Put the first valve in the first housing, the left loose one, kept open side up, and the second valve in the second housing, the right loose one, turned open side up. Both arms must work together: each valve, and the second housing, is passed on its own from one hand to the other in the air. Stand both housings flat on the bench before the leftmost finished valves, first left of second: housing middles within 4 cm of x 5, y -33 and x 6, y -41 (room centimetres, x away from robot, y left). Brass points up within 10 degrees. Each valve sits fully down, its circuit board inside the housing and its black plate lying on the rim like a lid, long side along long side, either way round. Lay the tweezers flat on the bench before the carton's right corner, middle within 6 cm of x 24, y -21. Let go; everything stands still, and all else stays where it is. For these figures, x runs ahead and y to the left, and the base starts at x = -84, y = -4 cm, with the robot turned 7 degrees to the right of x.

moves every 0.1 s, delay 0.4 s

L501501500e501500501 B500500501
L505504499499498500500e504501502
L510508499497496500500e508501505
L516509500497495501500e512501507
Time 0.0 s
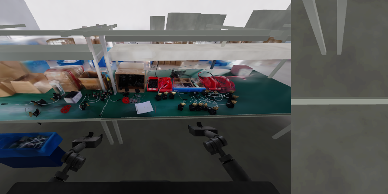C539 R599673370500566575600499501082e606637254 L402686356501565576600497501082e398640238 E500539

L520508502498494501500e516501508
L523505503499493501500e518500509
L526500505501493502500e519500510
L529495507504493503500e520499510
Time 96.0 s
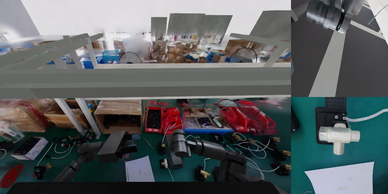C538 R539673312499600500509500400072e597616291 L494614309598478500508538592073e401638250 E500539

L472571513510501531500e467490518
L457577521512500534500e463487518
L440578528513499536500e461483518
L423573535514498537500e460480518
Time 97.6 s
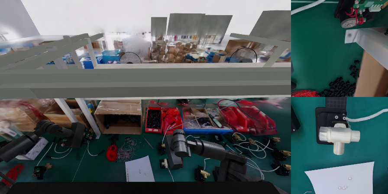C538 R539673312499600500509500400072e597616291 L380681353503593537494463593073e353609270 E500539

hold
hold
R499500500498503501500 L500502502498500500500
R499499499495506502500 L500504504496500500500
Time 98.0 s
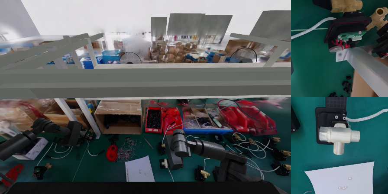C538 R539673312499600500509500400072e597616291 L379681354501593537494463593073e353607271 E500539

R498497498493509503500 L501506506495501499500
R497496498491512503500 L500508508493500499500
R497496498490513503500 L500508509492500500500
R497496498490513503500 L502507510492500500500
R497496498490513504500 L502508510492500499500
R497496498490513504500 L501508510493500499500
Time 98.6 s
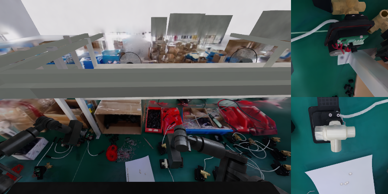C538 R538672311495599490495490401072e597616292 L378684356501596529494471596073e356606277 E500539

R497496498490513503500 L501508509494500500500
R497496498490513503500 L502509507495500500500
R497495499490513503500 L502510505
R497495499491513503500 L501511503
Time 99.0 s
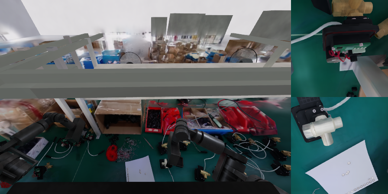C538 R537670310486596475474472408072e597615292 L378688360502599516494484599073e364603288 E500539

R497495499490513503500 L501512501
R498495499489513503500 L501512501
R497495499489512502500 L501512501
R497494499488511502500 L501511501
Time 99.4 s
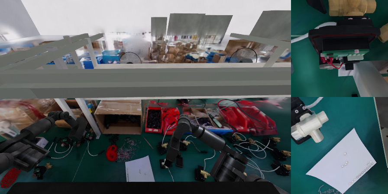C538 R536667309476591466460459418072e597615292 L378692362502599512494488599073e370601294 E500539

R497493500488512502500 L501509501
R497493500488512502500 L501507501
R497494500488511502500 L500506501
R496493501489512502500 L500505501
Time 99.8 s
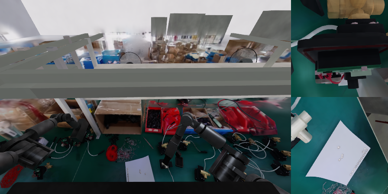C538 R534665308464582455446442439072e598615292 L379698362502599512494488599073e373601296 E500539

R496493500489512502500 L500502500500500500467
R497494500488512502500 L501500500500500500467
R497494500488512502500 L500500500500500500483
R497493500488511502500 L500501500500500500486
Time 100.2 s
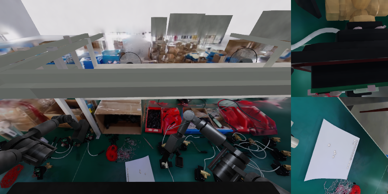C538 R533661308455573449439433458072e599615293 L379700362502599512494488599073e375601297 E500539

R498493501487510502500 L500501500500500500486
R498493502487510502500 L500500500500500500486
R498493503487510502500 L501499501
R498492503487510502500 L503499502
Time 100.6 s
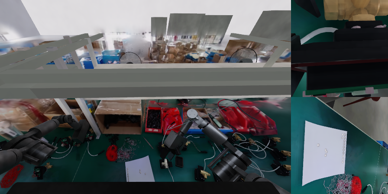C538 R531658308442560445436425486072e600616292 L379700362502599512494488599056e375601297 E500539

R498492503486510502500 L504498502
R498492503486509502500 L505497503
R498492504486509502500 L504494503
R498492504486510502500 L502491502
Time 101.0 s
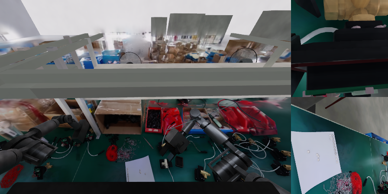C538 R530655309433548444437423509072e601617292 L379700363502599512494488599056e376601297 E500539

R498492503487510502500 L501489500
R498493503487509502500 L500488499
R499493503486509502500 L499489496
R499493503486509502500 L499490494
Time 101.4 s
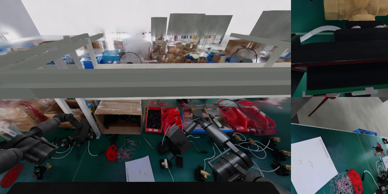C538 R529651311423534446443426535072e602617291 L381697364503599512494488599056e375600297 E500539

R499493504486508503500 L499491493
R500492505486508503500 L499490493
R500492506485507503500 L499490492
R501493505485507504500 L499491492
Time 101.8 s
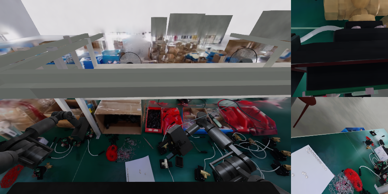C538 R528647312415520451451435558072e604620288 L381692362502599512494488599056e371601294 E500539

R501493506485507504500 L499491493
R501493506485506504500 L499490493
R501493506486507504500 L499490493
R501493506486507504500 L499490493
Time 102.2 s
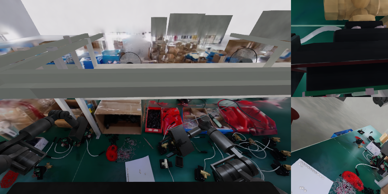C538 R528643315409505459462448577072e605622286 L381687359502599512494488599056e366602291 E500539

R501493506485506504500 L500490493501499496490
R501493506485507504500 L500490492502498493490
R501493506485507504500 L499491492503496489490
R502493505485506504500 L501491492503495485490
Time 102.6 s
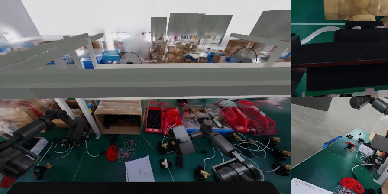C538 R528639317405491469473466590072e606624282 L381682356502599513494488599056e361602287 E500539

R502493506486506504500 L500491491503495484490
R502493506486506505500 L500491492504495484490
R502491507485505507500 L500492491504494484490
R502491508485505507500 L500491491504494484490
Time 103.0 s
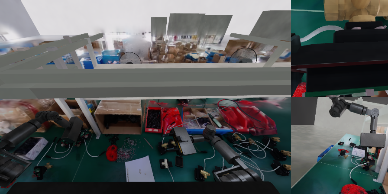C538 R529636320404480482484487598072e607628276 L382678352519597517486486598056e356603279 E500539

R503491508485505507500 L500491491503495484490
R502491508485505507500 L500492491503495484490
R502491508485506507500 L500491492504494484490
R502491507485505507500 L501491491504494484490
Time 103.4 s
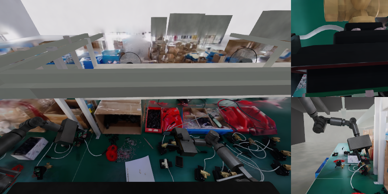C538 R530631324405468498494512599072e607632268 L383672349544586527473484595056e351607267 E500539

R502494505489504505500 L501494493503496487490
R501496504492503504500 L500496495502497491490
R501498502496501502500 L500498498501498496490
hold
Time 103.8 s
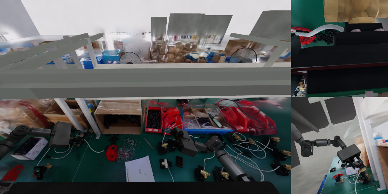C538 R531627328409460513499533594072e606634262 L384668346559573535463485592056e351611259 E500539

hold
hold
hold
hold
